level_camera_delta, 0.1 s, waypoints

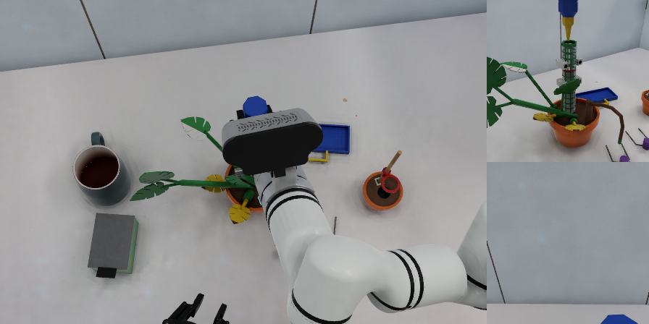R 15 744 346, -18 58 80, 98 1 21, 30. L -48 882 114, 35 50 80, 92 0 -40, 29. Camera 1030, 0 94 35, 100 0 0

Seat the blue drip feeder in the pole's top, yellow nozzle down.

R502499502501500499470 L500500500500500500499
